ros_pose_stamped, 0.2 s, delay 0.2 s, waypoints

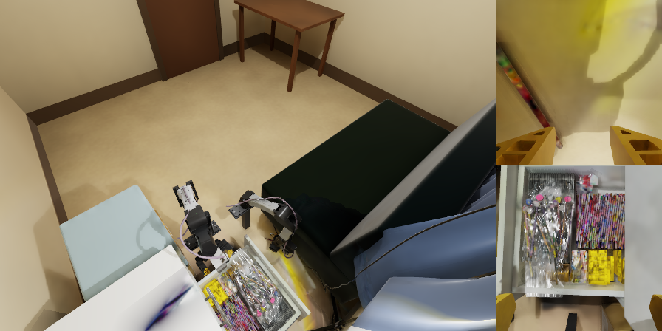R 281 -200 628, 48 1 -87, 2 -100 0, 94. L 251 215 48, -20 -5 -98, 38 -92 -3, 37. Camera 586 -286 1636, -49 39 -78, 63 78 0
right_pose: {position: {x: 0.2814, y: -0.1996, z: 0.6275}, orientation: {x: -0.968, y: -0.008, z: -0.250, w: 0.003}}
right_gripper: {position: 0.0940}
left_pose: {position: {x: 0.2514, y: 0.2146, z: 0.0476}, orientation: {x: 0.976, y: 0.194, z: -0.104, w: 0.007}}
left_gripper: {position: 0.0372}

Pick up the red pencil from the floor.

right_pose: {position: {x: 0.2814, y: -0.1995, z: 0.6276}, orientation: {x: -0.968, y: -0.008, z: -0.250, w: 0.004}}
left_pose: {position: {x: 0.2025, y: 0.2180, z: 0.0381}, orientation: {x: 0.978, y: 0.190, z: -0.089, w: 0.004}}
left_gripper: {position: 0.0361}
